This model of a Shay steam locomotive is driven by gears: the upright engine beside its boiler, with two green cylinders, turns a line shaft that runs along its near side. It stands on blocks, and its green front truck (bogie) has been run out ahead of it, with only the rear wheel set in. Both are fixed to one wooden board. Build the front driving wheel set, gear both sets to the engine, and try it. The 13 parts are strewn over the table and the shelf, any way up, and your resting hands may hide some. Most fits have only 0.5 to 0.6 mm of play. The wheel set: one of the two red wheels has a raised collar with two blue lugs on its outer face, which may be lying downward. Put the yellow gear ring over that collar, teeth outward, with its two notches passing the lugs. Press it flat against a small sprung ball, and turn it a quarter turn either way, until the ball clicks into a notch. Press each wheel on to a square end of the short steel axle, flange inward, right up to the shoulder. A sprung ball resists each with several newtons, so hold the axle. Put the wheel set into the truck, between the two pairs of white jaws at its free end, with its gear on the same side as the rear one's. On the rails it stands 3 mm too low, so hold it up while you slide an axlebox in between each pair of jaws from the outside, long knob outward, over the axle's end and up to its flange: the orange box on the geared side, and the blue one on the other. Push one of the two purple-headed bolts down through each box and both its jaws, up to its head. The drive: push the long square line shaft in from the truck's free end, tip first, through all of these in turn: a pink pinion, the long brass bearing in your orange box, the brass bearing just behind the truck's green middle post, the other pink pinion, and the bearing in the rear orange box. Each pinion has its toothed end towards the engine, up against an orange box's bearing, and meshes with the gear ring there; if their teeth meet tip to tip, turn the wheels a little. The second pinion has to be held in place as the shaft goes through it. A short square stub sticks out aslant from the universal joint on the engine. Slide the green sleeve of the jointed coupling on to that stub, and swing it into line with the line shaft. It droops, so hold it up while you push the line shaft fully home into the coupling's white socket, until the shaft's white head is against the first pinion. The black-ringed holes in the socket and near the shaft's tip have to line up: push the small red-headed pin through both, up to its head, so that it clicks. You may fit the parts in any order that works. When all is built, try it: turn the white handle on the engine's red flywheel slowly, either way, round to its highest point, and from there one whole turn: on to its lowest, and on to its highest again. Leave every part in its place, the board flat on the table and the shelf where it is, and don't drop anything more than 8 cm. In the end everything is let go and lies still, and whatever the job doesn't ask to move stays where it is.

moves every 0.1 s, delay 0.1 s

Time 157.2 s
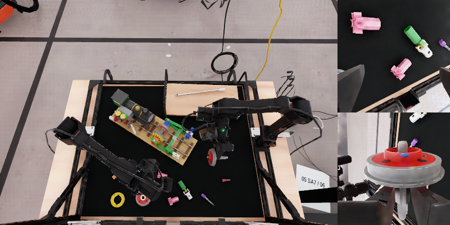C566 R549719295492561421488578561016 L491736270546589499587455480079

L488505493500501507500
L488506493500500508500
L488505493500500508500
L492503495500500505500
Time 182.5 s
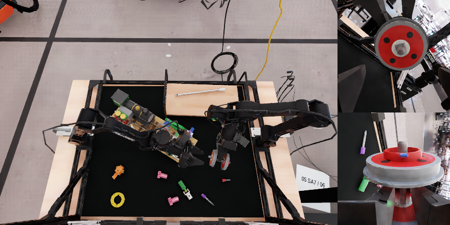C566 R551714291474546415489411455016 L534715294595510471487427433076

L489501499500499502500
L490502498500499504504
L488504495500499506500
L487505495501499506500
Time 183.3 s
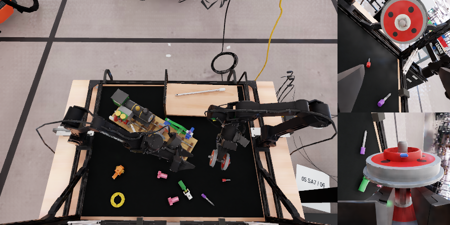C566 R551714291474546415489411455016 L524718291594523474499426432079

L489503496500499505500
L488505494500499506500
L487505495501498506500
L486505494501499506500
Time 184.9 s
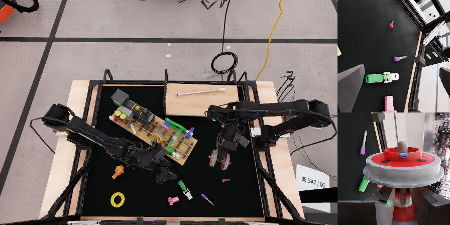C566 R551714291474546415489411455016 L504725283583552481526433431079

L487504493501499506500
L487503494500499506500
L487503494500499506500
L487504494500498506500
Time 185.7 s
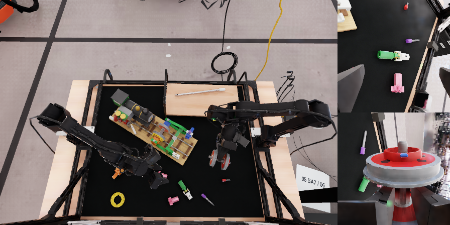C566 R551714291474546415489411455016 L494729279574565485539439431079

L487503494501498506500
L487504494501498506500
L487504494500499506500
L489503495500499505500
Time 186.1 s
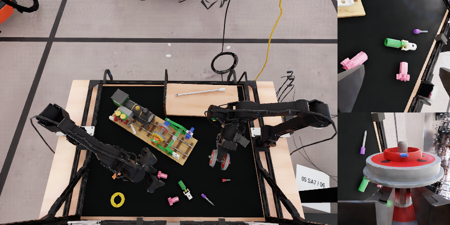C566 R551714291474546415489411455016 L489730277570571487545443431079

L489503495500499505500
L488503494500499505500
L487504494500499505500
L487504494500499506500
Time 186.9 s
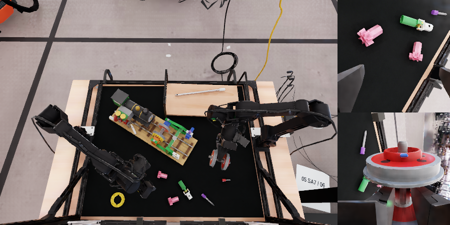C566 R551714291474546415489411455016 L478733272558581491556452432079

L488504494500499505500
L487505494500499506500
L487505494500499506500
L487504493500499506500
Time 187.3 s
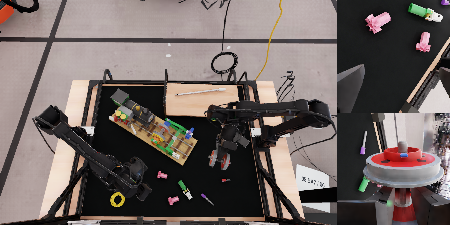C566 R551714291474546415489411455016 L473735270551585492560457433079

L487504494500499506500
L489503494500499505500
L489504495501499505500
L488503494501499506500
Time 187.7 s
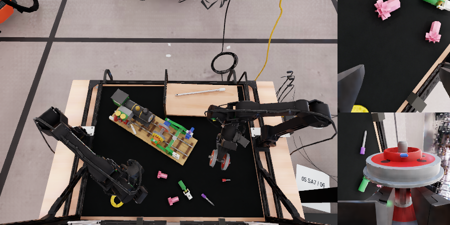C566 R551714291474546415489411455016 L469736268546589493564462433079

L487504493500499506500
L487504494500498506500
L486505495500498506500
L486504494500499506500
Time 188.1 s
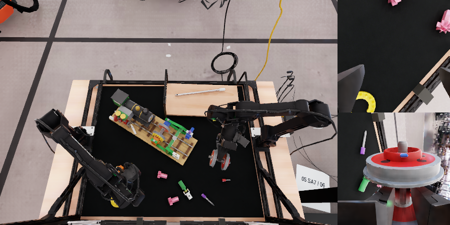C566 R551714291474546415489411455016 L463738266537593495569469435079

L490503495500499505500
L489503494500499505500
L488504494500499506500
L486505494500499506500
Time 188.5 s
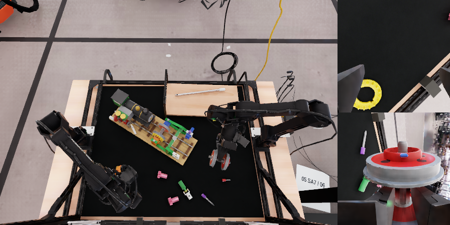C566 R551714291474546415489411455016 L458739264530595496572474435079

L487505494500499506500
L487504494501498506500
L487504494501498506500
L488504495500499506500
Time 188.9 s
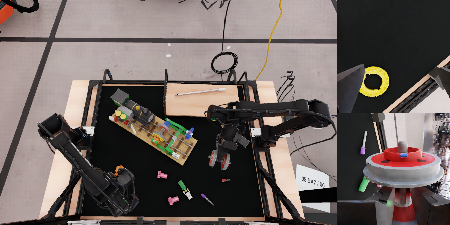C566 R551714291474546415489411455016 L453741262524597497575480436079

L488504495500499506500
L488504495500499506500
L487504494500499505500
L488504494500499505500
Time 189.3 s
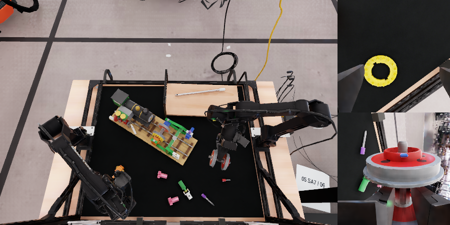C566 R551714291474546415489411455016 L447743260515599498577487438079

L489504495501499505500
L490504496501499505500
L490503495500499504500
L492503496500499504500
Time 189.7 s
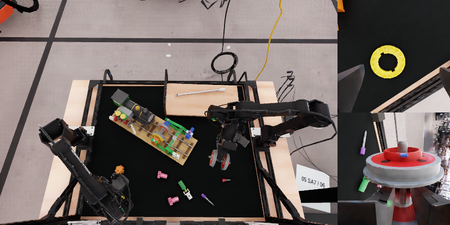C566 R551714291474546415489411455016 L443744258509600500579493439079

L494502498
L496503499500500502500
L497505498
L496506498500500502500
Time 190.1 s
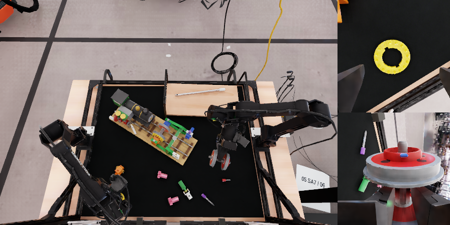C566 R551714291474546415489411455016 L441745257506600500579495439079

L496505498
L497504498500499502500
L498504499
L498504499
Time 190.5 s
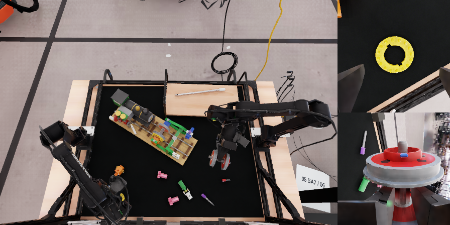C566 R551714291474546415489411455016 L440747256504600500580497440079

L497504499500500501500
L497505498
L497504499500500502500
L497504499
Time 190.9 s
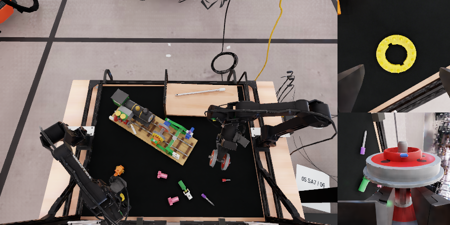C566 R551714291474546415489411455016 L439749256502600500580498440079

L497504499
L497505499500499501500
L497505499
L498503499
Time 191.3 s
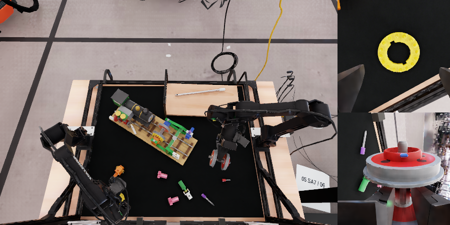C566 R551714291474546415489411455016 L438750256501600500580499440079

hold
hold
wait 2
L500506500
L500512501500500501500
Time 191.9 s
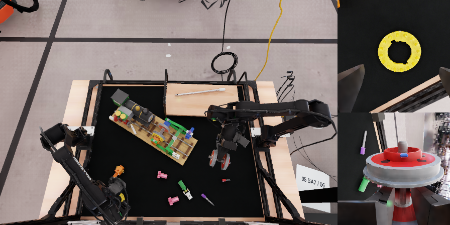C566 R551714291474546415489411455016 L438751256501600500580499440079

L501514500
L500510500
L500511500
L501513500
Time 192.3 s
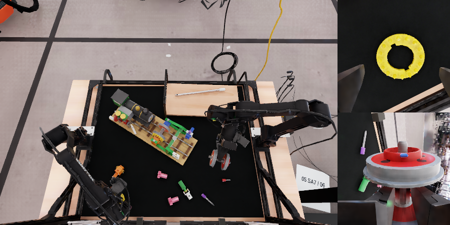C566 R551714291474546415489411455016 L438756256500600500581500441079

L500515501
L500511501
L500510500
L500511500
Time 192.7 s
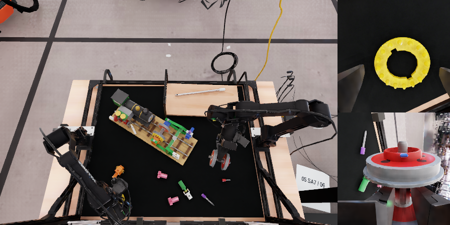C566 R551714291474546415489411455016 L437761256500600500581500441079

L500510499
L501505500
hold
L500500500500499500474
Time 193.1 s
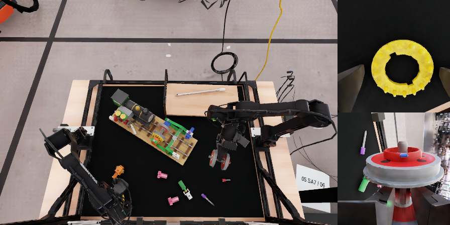C566 R551714291474546415489411455016 L438764256500600500581500441079

L500500500500499500474
L500500501500500500484
L500500500500500500490
L500500500500500500490
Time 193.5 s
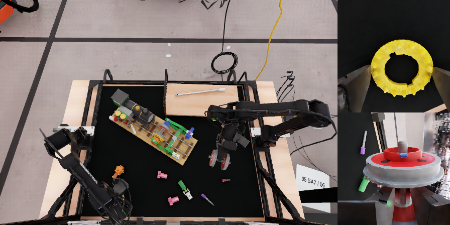C566 R551714291474546415489411455016 L438764256500600500581500441064

L500500500500500500490
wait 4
L501494500
L500488500
L500484500
L500489500
L501489500
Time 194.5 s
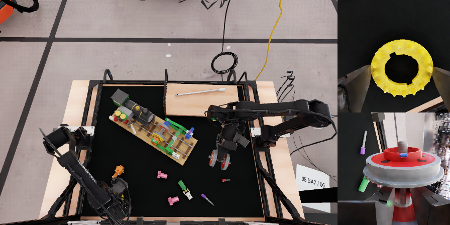C566 R551714291474546415489411455016 L437759256500600500581500441064

L501486499
L501484499
L500490500
L500495499
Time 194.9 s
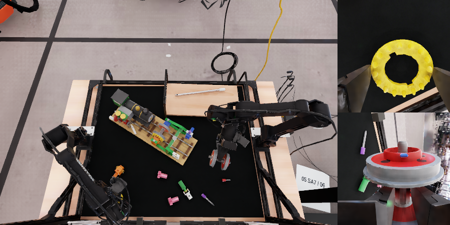C566 R551714291474546415489411455016 L438755256500600500581500441064

L500498499
hold
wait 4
R497500502499507500490
R495501505498515500490
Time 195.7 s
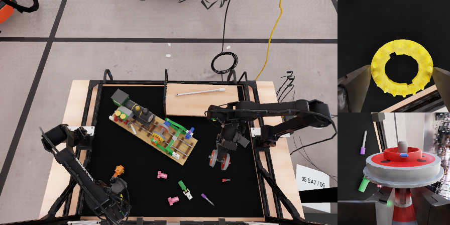C566 R551714291472546416489411456016 L438754256500600500581500441064

R493501507498520500490
R493501508498521499490
R493501507498521500490
R493501507498520500490
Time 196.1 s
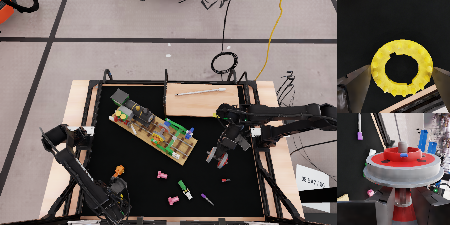C566 R548714294449544426476410463016 L438754256500600500581500441064

R492501507498520500490
R492500508498520500490
R493501508498520500490
R493501508498521500490
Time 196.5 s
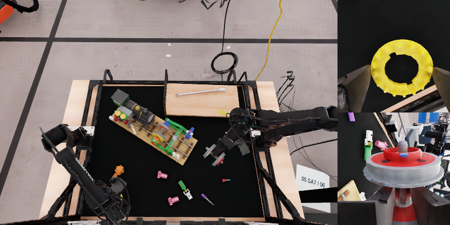C566 R545715297431542442467409473016 L438754256500600500581500441064

R493500508498521500490
R493500509498521500490
R493500508498520500490
R493500508498520500490
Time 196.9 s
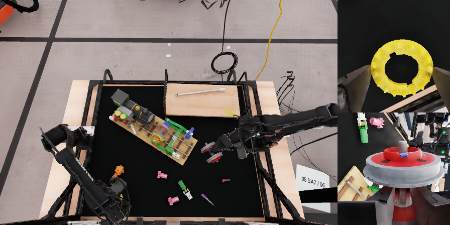C566 R542715300418542462461409485016 L438754256500600500581500441064

R493499509498521500490
R493499509498521501490
R493500509498521501490
R494501509498521500490
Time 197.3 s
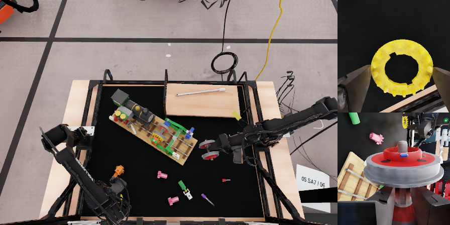C566 R540715303411541483459409497016 L438754256500600500581500441064

R494500509498521500490
R494500509498521500490
R494500508498520500490
R494499508498520500490
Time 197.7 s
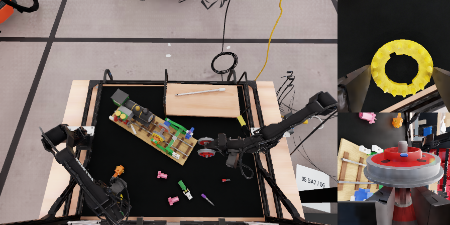C566 R537716306410541511460409512016 L438754256500600500581500441064

R494499508498520501490
R495499509498521501490
R495500509498521500490
R495499508498520500490
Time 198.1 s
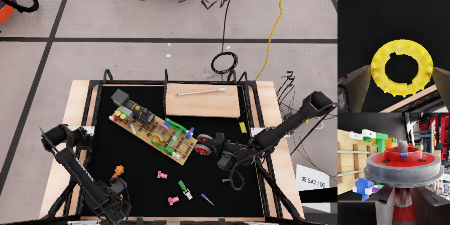C566 R534716310416542534465410525016 L438754256500600500581500441064

R496499505499512501490
R497499505499511501490
R497499505499513500490
R497499505499513501490
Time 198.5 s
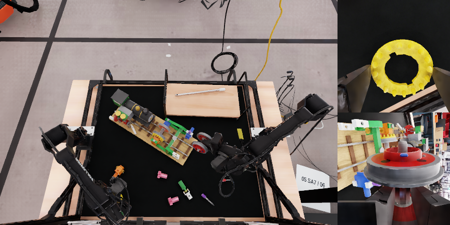C566 R533716311422543547469410531016 L438754256500600500581500441064

R497500505499512500490
R497499504499511500490
R497498504499511501490
R497499504500509501490
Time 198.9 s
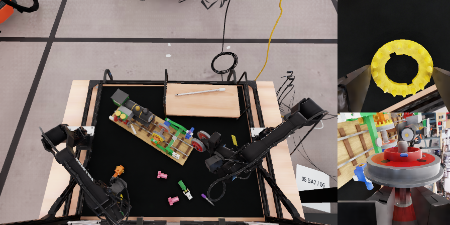C566 R532716313432544559476411538016 L438754256500600500581500441064

R497498504499509501490
R498499504499510500490
R497499504499511500490
R497499504500510500490
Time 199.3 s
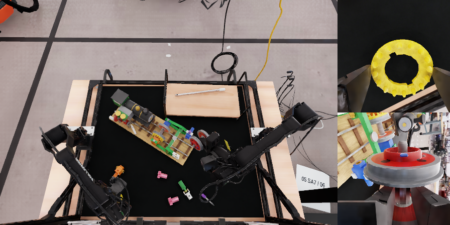C566 R531716315441545567481411542016 L438754256500600500581500441064

R497499504500510501490
R498500504499510501490
R498499504499511500490
R497498503499509501490
